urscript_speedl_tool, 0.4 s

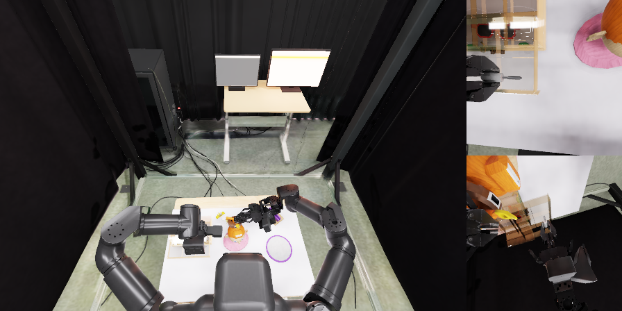R 40 978 465, -89 41 -17, -45 -85 28, 0. L -159 1066 361, 0 100 -6, 4 -6 -100, 11. Camera 1211, 2 73 68, 100 -2 0

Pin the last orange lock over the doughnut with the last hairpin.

speedl(in_tool([-0.010, -0.014, 0.008, 0.00, 0.00, 0.00]), a=5) # right
rq_move(255) # right
speedl(in_tool([0.000, 0.000, 0.000, 0.00, 0.00, 0.00]), a=5) # left
rq_move(255) # left
